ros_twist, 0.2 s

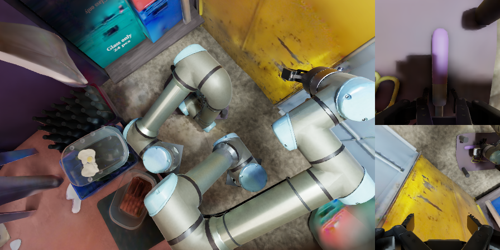R 375 -258 742, 51 -1 -86, 1 100 0, 87. L 385 71 42, 0 0 -100, -99 -11 1, 38. Camera 86 10 1391, 10 10 -99, 17 -98 -9

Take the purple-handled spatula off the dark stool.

right_twist: {linear: {x: 0.005, y: 0.013, z: -0.020}, angular: {x: -0.01, y: 0.03, z: 0.06}}
right_gripper: {position: 0.087}
left_twist: {linear: {x: 0.000, y: 0.000, z: 0.000}, angular: {x: 0.00, y: 0.00, z: 0.00}}
left_gripper: {position: 0.010}
